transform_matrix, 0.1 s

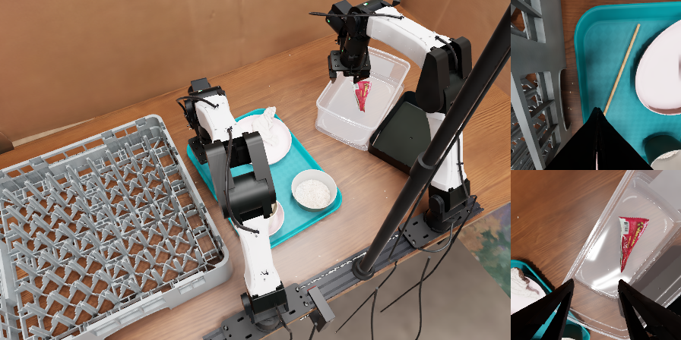R 448 -248 139, 13 -9 -99, -46 -89 2, 56. L 400 191 95, 10 1 -99, 2 -100 0, 0. Camera -155 363 941, 47 -25 -84, -47 -88 0
right matrix: 0.877 -0.462 0.134 0.448 -0.453 -0.887 -0.091 -0.248 0.161 0.019 -0.987 0.139; gripper: 0.056
left matrix: 0.995 0.020 0.102 0.400 0.020 -1.000 0.005 0.191 0.102 -0.003 -0.995 0.095; gripper: 0.000

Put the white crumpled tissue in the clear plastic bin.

right matrix: 0.908 -0.371 0.193 0.448 -0.363 -0.929 -0.076 -0.213 0.207 -0.001 -0.978 0.158; gripper: 0.057
left matrix: 0.995 0.020 0.100 0.393 0.020 -1.000 0.005 0.191 0.100 -0.004 -0.995 0.103; gripper: 0.015
